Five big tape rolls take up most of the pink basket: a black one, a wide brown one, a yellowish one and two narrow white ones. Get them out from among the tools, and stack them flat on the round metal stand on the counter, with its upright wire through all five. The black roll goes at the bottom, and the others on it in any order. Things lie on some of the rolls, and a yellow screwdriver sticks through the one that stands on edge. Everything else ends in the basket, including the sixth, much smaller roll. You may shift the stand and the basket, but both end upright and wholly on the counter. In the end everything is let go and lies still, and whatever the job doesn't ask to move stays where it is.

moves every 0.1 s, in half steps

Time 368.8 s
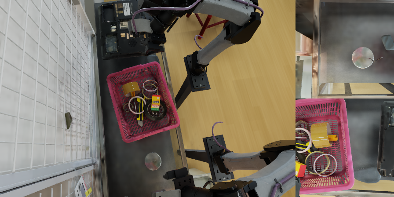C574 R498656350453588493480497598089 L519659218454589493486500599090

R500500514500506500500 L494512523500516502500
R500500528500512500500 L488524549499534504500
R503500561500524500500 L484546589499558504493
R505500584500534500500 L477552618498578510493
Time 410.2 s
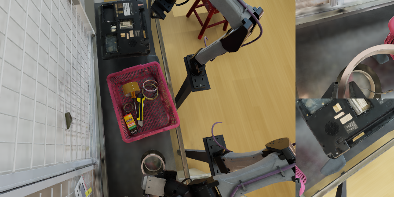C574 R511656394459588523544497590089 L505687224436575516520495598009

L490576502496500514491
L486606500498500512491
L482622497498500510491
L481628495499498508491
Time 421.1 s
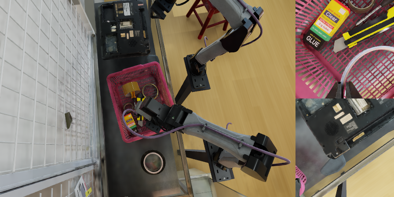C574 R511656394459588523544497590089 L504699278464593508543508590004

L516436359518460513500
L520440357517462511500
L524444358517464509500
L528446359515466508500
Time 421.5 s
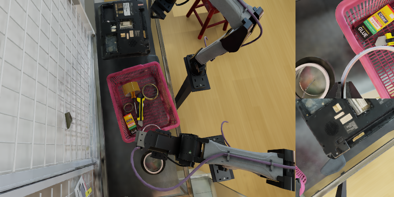C574 R511656394459588523544497590089 L505688252456589506517502599004

L529452365515468506500
L530456371515470506500
L523474392515472508500
L512484411514472514500
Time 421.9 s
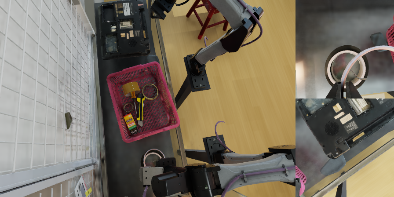C574 R511656394459588523544497590089 L510684229454589501493495600004

L505508456512480514500
L500530488510486514500
L495526507506494511500
L487506508504496513500
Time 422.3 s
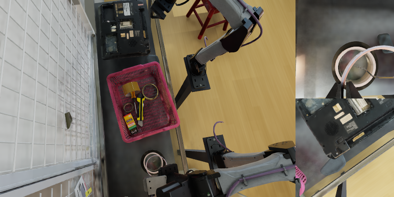C574 R511656394459588523544497590089 L513689224454589501485491599004

L481486505502498514500
L483484505502498514500
L489488506502498512500
L491488507502498510500
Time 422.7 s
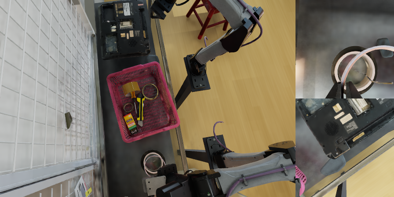C574 R511656394459588523544497590089 L511689224451587501485490598004

L493490505501500508500
L495494505
L497500504
hold
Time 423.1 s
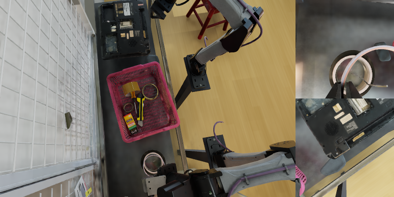C574 R511656394459588523544497590089 L510688225448585501485490598004

hold
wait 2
L491518503505510505500
L483536503511522508500
L480570501509520509500
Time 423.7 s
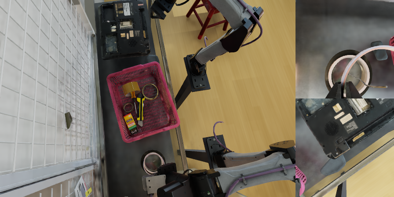C574 R511656394459588523544497590089 L510691226447584506489486598004

L477592490503514509500
L479610493499510506500
L479610491497506506500
L481590489497504508500
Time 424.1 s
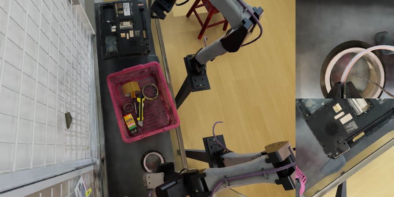C574 R511656394459588523544497590089 L511711227449585511492483598004

L484572487497502508500
L484548487497502508500
L486534488497502506500
L491526491
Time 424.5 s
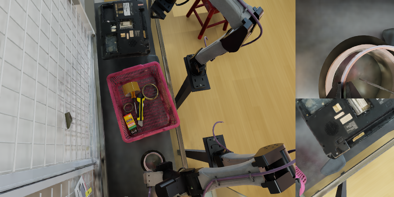C574 R511656394459588523544497590089 L510719227448585511493483598004

L497522493498502500500
L499518494
L499514494
L501510494
